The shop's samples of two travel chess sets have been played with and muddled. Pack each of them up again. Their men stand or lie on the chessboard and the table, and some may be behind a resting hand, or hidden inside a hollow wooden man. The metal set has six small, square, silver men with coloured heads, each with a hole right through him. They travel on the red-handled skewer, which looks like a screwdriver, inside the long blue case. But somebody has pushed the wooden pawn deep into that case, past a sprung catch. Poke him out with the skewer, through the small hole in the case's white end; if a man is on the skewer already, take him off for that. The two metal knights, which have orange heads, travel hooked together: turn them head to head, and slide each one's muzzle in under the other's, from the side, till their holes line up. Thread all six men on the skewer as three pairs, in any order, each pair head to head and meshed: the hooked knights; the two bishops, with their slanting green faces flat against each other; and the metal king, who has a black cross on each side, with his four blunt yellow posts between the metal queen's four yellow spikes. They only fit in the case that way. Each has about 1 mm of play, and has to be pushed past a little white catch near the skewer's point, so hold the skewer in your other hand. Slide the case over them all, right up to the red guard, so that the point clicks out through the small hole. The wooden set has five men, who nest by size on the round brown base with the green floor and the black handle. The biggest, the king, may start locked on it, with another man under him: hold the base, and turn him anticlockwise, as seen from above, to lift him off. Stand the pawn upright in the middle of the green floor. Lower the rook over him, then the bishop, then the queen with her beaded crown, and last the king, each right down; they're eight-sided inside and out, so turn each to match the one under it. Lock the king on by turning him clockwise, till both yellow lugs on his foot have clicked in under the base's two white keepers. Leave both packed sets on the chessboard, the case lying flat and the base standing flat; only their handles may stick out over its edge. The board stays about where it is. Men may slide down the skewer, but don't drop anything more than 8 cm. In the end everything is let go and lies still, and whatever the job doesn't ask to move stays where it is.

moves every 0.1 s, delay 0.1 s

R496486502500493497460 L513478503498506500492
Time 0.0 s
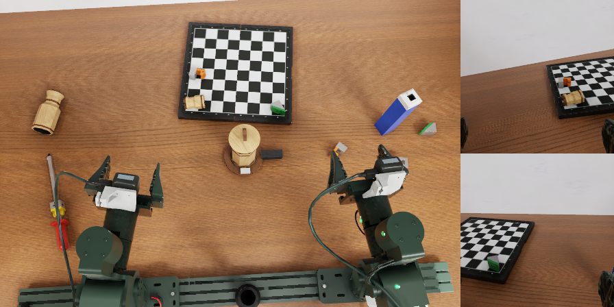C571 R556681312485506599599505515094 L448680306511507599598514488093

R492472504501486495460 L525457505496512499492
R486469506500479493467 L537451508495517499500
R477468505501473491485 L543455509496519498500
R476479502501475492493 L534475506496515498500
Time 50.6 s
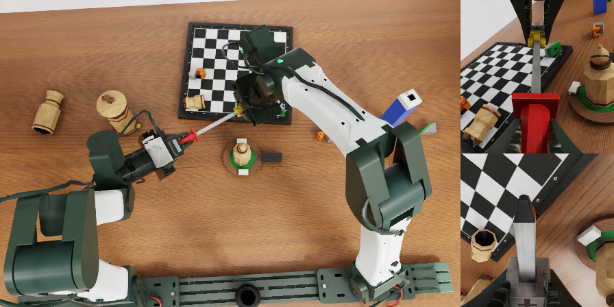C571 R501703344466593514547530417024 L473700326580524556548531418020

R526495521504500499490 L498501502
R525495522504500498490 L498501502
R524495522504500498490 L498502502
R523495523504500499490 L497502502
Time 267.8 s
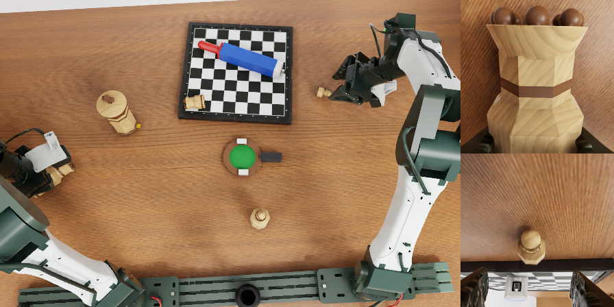C571 R556717364444582513476499403057 L385723307508600504561499421045

hold
L500498500
L500498500
L500498500
L499497501
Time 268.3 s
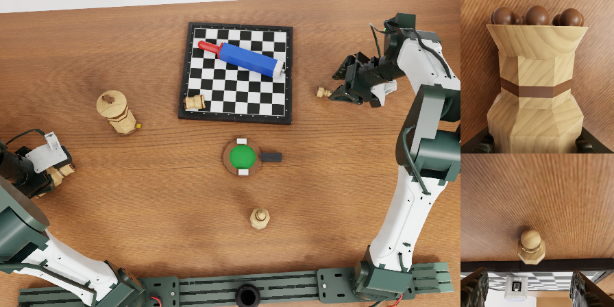C571 R556717364444582513476499403057 L386723307508600504561498421045

L499497501
L499497501
L499497501500500501540
L499497501500500501540
L499498501500500501533
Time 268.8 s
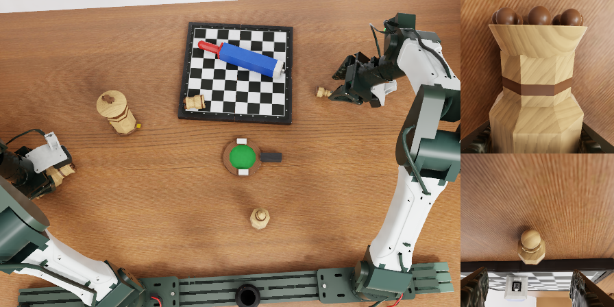C571 R556717364444582513476499403057 L385723307508600505561499421083

hold
hold
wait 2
R494510502500499500500
R487521504
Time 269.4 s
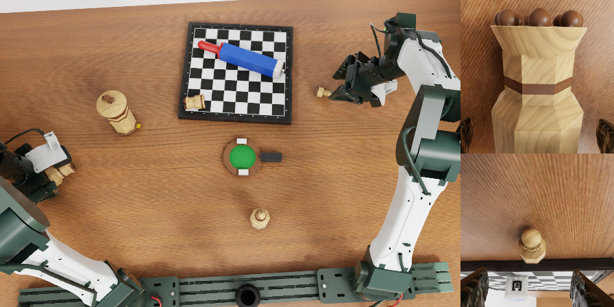C571 R556717365445582514476501403057 L385723307508600505561499421086

R483527503
R483532499495500501500
R490529496494501501500
R496527494493501501500
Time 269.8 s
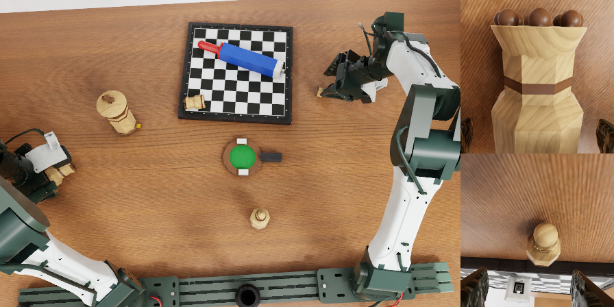C571 R551719368445582517478505403057 L385723307508600505561499421086

R500522493493501501500
R500520495494500501500
R500520495494500501500
R500519495495500501500
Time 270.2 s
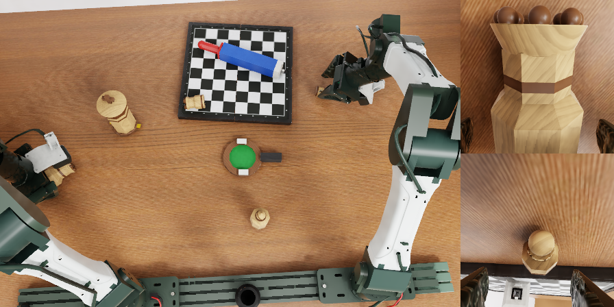C571 R551722367444582515478503403057 L385723307507600504561499421086

R500514498496501501500
R501506499
R501501500499500500460
R501499502500500500460
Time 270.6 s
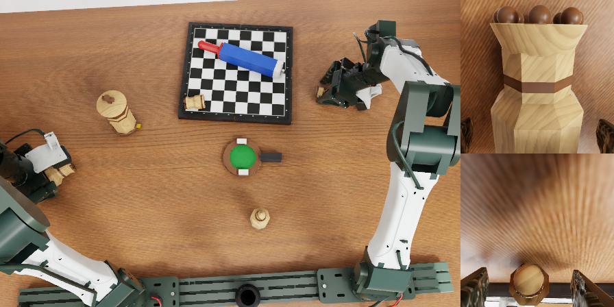C571 R551725366444582512478499403036 L385723307507600504561499421086

R501498502501500500464
R501498504502500500477
R500498503501500500478
R500498502501500500478
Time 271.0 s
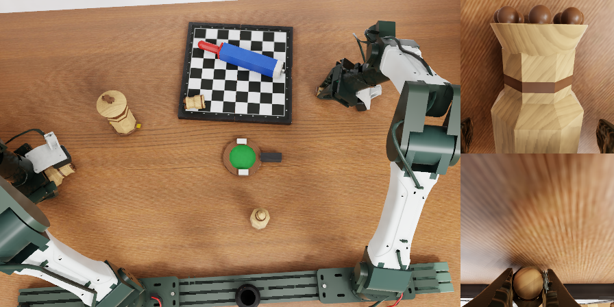C571 R550725366444582512478499403023 L385723307507600505561499421086

R500499502
R500499500
R501482507504500500490 L495485505503500502500
R501464513508500500490 L489470509506500505500
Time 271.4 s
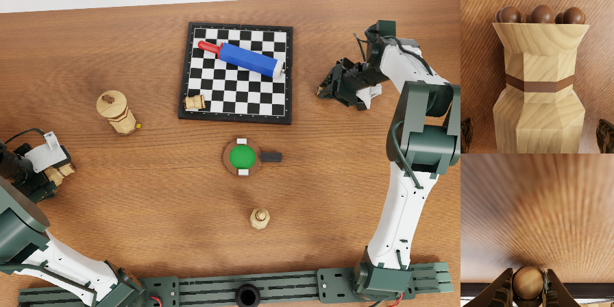C571 R551725366444582512478499403023 L385722308507600505561500421086

R498451510510498498490 L490456507506500505500
R495443503510496496490 L494449501504500503500
R491452494511493492490 L506454498502496500478
R485466488513489488490 L515461497501493498478
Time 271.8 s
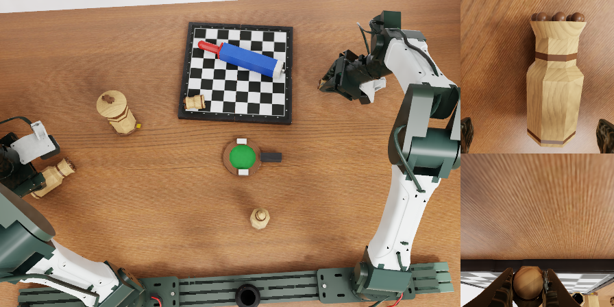C571 R550714367446583516479505402023 L383707309503600509561505421075

R485482482509489488490 L517471497501492497489
R486491479509488486490 L525478501502486496500
R487491480511487484490 L535482505502481494500
R492489484510490487490 L532489504502484493500
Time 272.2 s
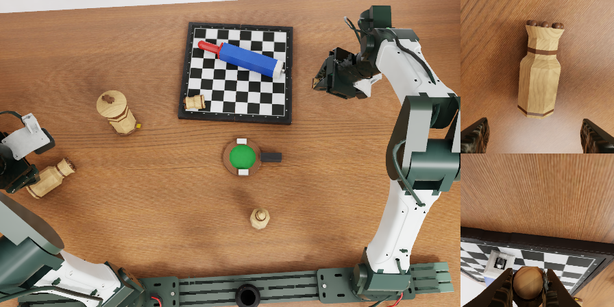C571 R544711362454587517492515401023 L388698308503599510570505429064

R490486485512488486490 L536490504501481492500
R490488484513487484490 L541492502500478490500
R486490480514486482490 L545486508502476489500
R485489480515485482490 L542481513504474490500
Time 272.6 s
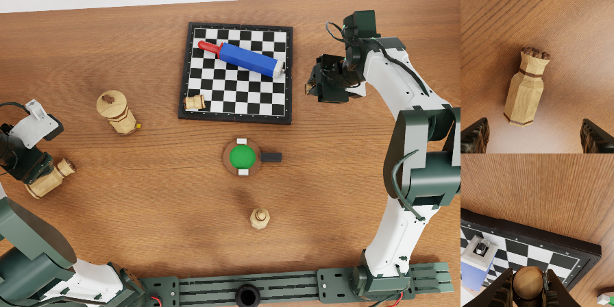C571 R538709358462590522507527404023 L398691311505599514582504443064

R493490485511489485490 L531487510503479491500
R495492485511489485490 L532491511501478490500
R492493484513488483490 L535492514500477489500
R487493479514485481490 L540490519499475487500
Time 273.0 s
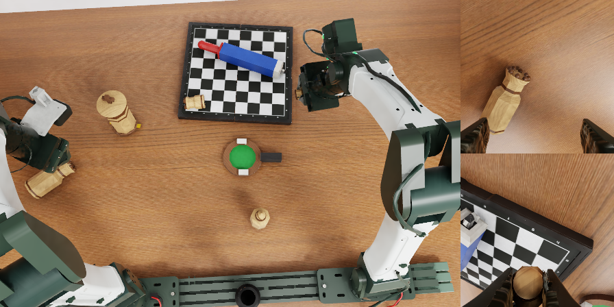C571 R533708354471592528523535409023 L407688314508598516593498462064

R486491479515485480490 L541489521499473487500
R489491481516485480490 L540490523498471487500
R491493481516486479490 L541494523497471486500
R491494481516486479490 L540494524496471485500
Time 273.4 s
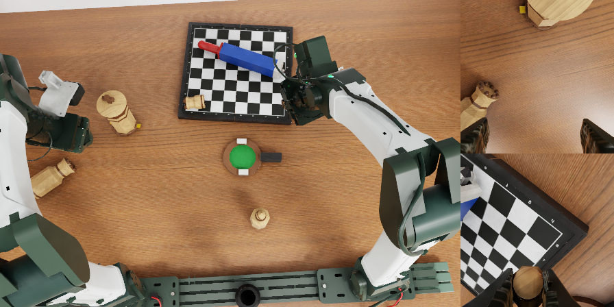C571 R525707348480591537544542421023 L419683321513597520598490486064

R491494481516486479490 L541496524494471485500
R492494482516486479490 L541497524493471484500
R493493482516486479490 L542497524492471485500
R500494488512491484490 L530501516493479488500
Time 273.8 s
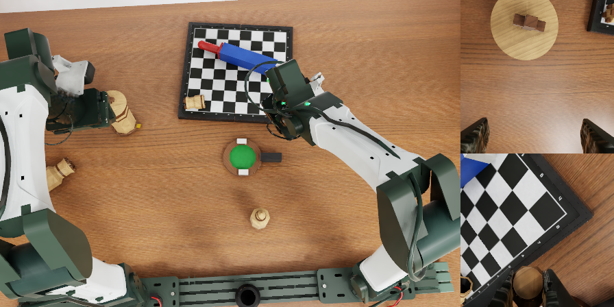C571 R518707342488587548564543437023 L432680329519596521597478513064

R500496488512491483490 L530501516492479488500
R497498487513490482490 L533501518491478488500
R499498487510492485490 L528502515493484490500
R498499487511491484490 L530504515492483489500
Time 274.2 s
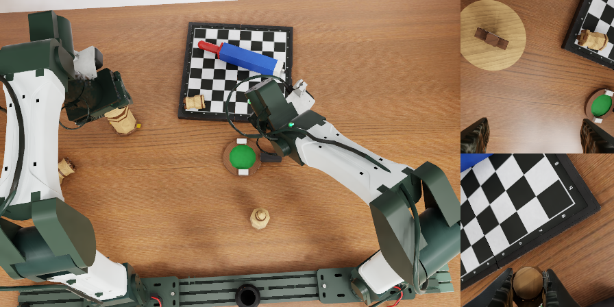C571 R514708338494584554577539449023 L441678335524595521590470532064

R497498487513490483490 L531504517490480488500
R492501482514487480490 L537504520488478487500
R492502481514486478490 L539507519487477486500
R494500483516486478490 L538509518486476486500
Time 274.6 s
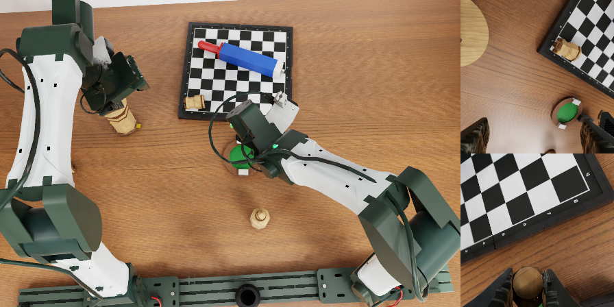C571 R508709334497577563588533465023 L450677341529594519579465550064

R495501483516487478490 L537509516485475486500
R496504482516487477490 L536511515484476486500
R496506483516487476490 L535513514483476487500
R497514484515488476490 L533517512483476487500
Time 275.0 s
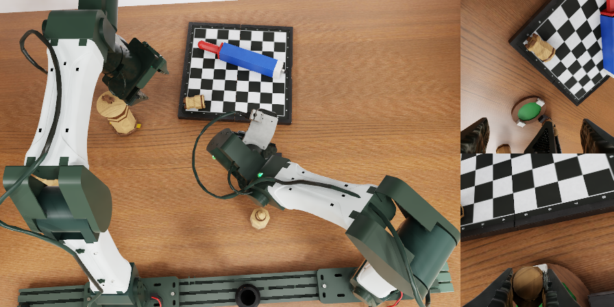C571 R501709329496566575596523485023 L460677347536592517560463571064

R499519484514489476490 L531520511482477487500
R505526488510493481490 L528524508481477487500
R511530493506497485490 L527526510481477488500
R515521496504500489490 L525530509480478488500
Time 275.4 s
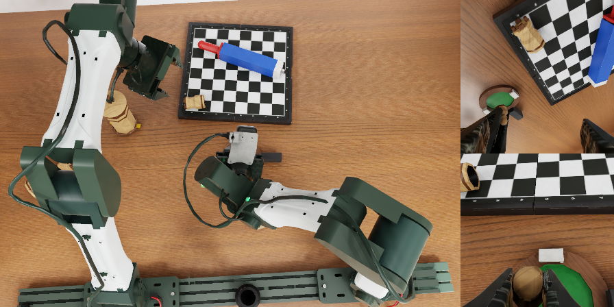C571 R497717326496558581599510498023 L467682350542590512538470588064

R514511496503501492490 L523533508480478488500
R511502497503501494490 L518534509481478488500
R509500497502501495490 L515535508481477488500
R509501497502501496490 L514541505479478488500
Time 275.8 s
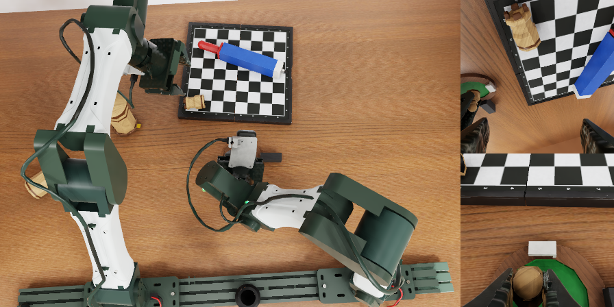C571 R498719325498558582600507498023 L472688356549586512515479597064

R509501497502500496490 L513546501478479488500
R508501497501500496490 L511541497480485491500
R505500499 L508538494484490493500
R501498500 L506534494489494495500
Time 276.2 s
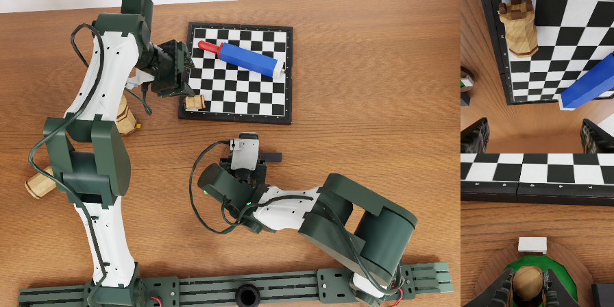C571 R500720325500557582600503498023 L474696358555583510496491600064

L504534492490496496500
L504534491490497497500
L503533491491498497500
L503531491491498498500
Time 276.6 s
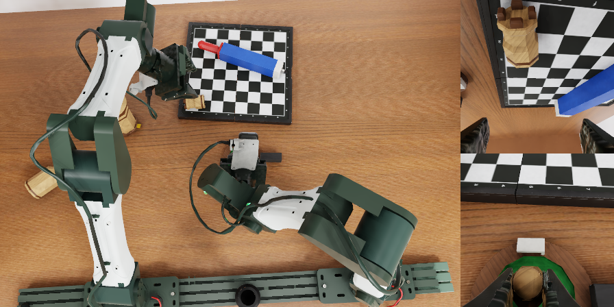C571 R501720325501557582600502498023 L475701359556582510493492599064

L503530490491499498500
L503529491492499498500
L503530491492499498500
L503528490492499498500
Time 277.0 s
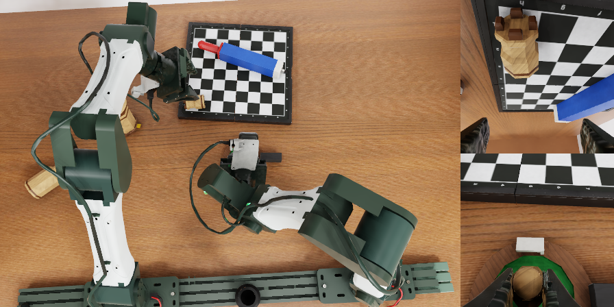C571 R501720325501557582600502498023 L475704359556582510491493599064

L503525490492500498500
L502522490492500498500
L502521490493500498500
L502520490493500498500
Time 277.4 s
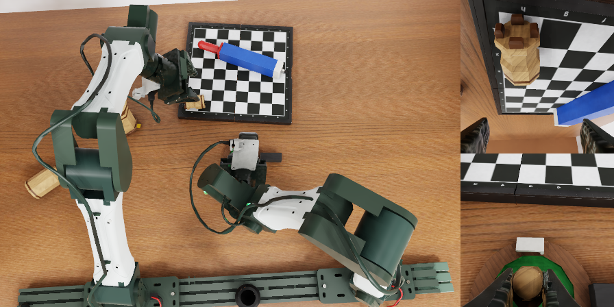C571 R501720325501557582600502498023 L475705359556582510491495599064

L503519490493500498500
L502516492494500499500
L501510495496500499500
L500504497
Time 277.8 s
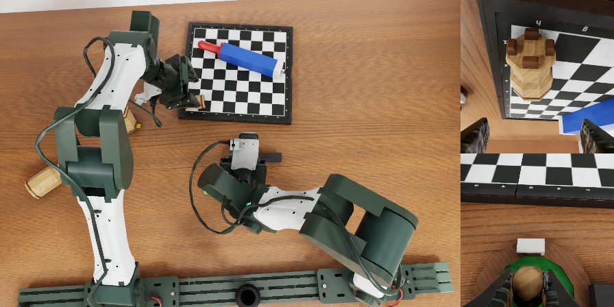C571 R501719325500557582600502498023 L476710357557582505491500600064

L500501498
hold
hold
hold
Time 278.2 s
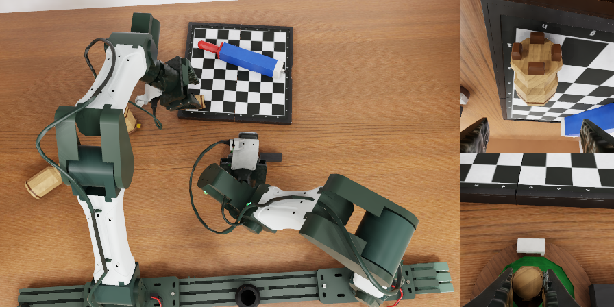C571 R501720325501557582600502498023 L476710357558581505491501600064

R500503499
R500506498500501500490
R500506498
R500509498501501499490
R502511498
R503513498500502498490
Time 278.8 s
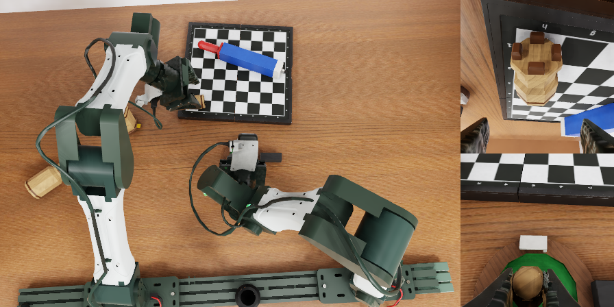C571 R500720324499556583600503499023 L476710357558581505491501600064

R505512499500503497490
R504510500500503498490
R504508500500502498490
R503508500500502498490
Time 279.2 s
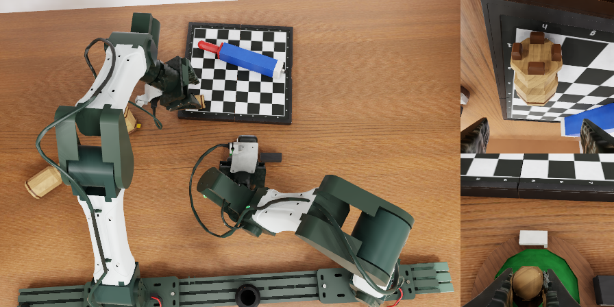C571 R500721323500557583600503498023 L476710357558581505491501600064

R503508500500502497490
R503508500500502497490
R502505501
R500501502
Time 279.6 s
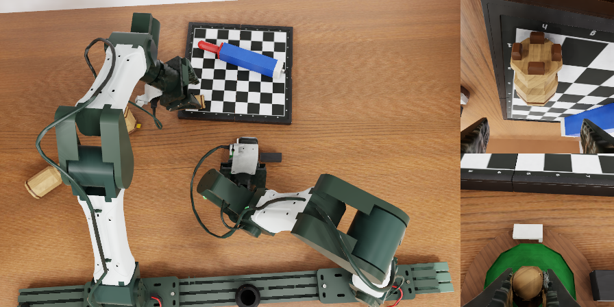C571 R501723323502557582600501497023 L476710357558581505491501600064

R499500502
R498500502
R497500502
R497500501
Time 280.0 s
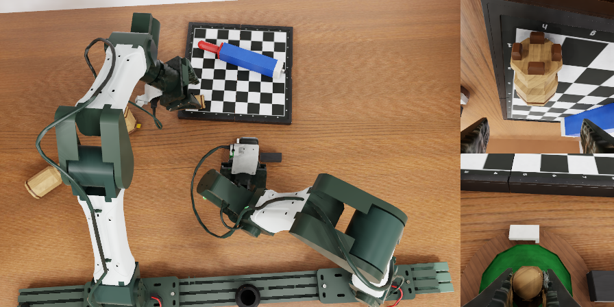C571 R502723323503556583600500496023 L476710357558581505491501600064

R498500501
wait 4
R498500500500499501522
R498500500500499501522
R499500499500499500517
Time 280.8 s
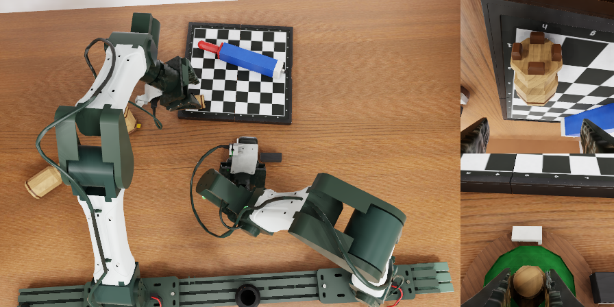C571 R501723324502556583600501496043 L476710357558581505491501600064

hold
hold
hold
L501513500
L502525501501500498500
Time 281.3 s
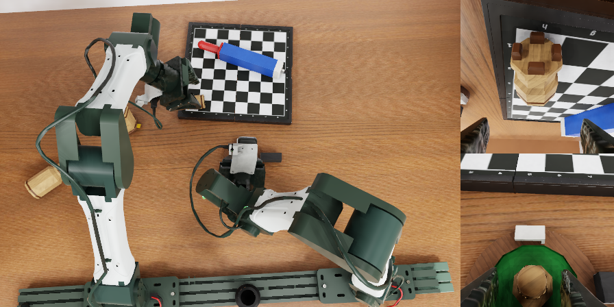C571 R501723323502557582600501497043 L476711357558581505491500600064

L501531500
L501531498
L502521497
L502510499
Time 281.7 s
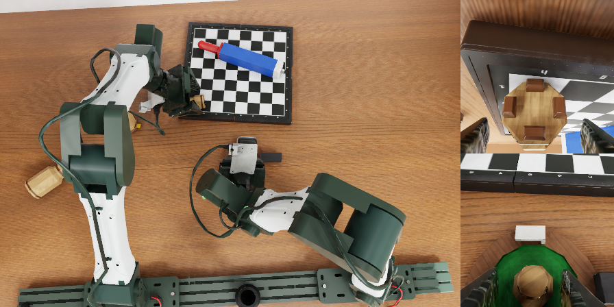C571 R501723323502556583600501497043 L476720356558581505491500600064

L502503500
L502502501
L502502501
L502502501
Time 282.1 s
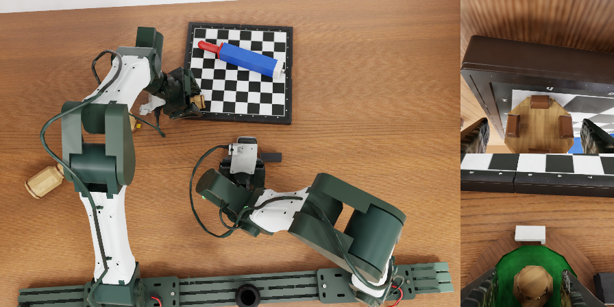C571 R501723324502556583600501497043 L476720356558581505491500600064

L501502501
hold
L501500501500500500460
L500499501500500500460
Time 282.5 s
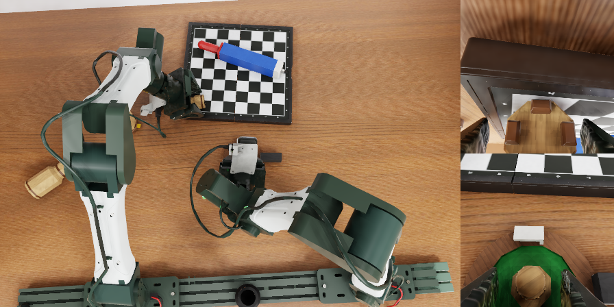C571 R501723323503556583600500497043 L476721356559580505491501600043

L500499501500500500460
L500499501501500500470
L500499502501500500470
L500499501500500500470
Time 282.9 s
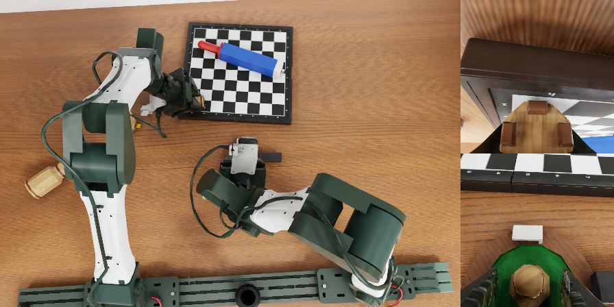C571 R501723323503556583600500497043 L477721356559580505491501600031

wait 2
R498490499501500503500 L500481508505500500490
R496480497502500504500 L500464514509500500490
R491465491502500506500 L503452511510502502490
R487455485503501507500 L505443505511504504490
